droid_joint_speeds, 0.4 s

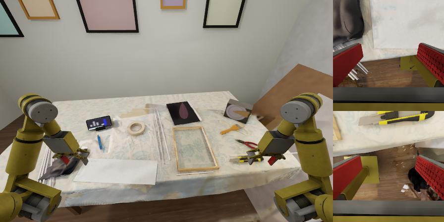R joints -58 84 -108 117 24 -143 -146, 416 -430 123, 2 0 -100, -2 -100 0, 83. L joints -122 -83 109 -117 -26 142 -32, 413 432 117, 1 0 -100, -3 -100 0, 83. Torso joints 387. Base. Head 0 36. Camera 56 0 704, 80 1 -61, 1 -100 0

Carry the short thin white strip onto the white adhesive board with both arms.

[0.00, 0.00, 0.00, 0.00, 0.00, 0.00, 0.00, 0.00, 0.00, 0.00, 0.00, 0.00, 0.00, 0.00, 0.00, 0.00, 0.000, 0.049, 0.007, 0.000, 0.00, 0.00]
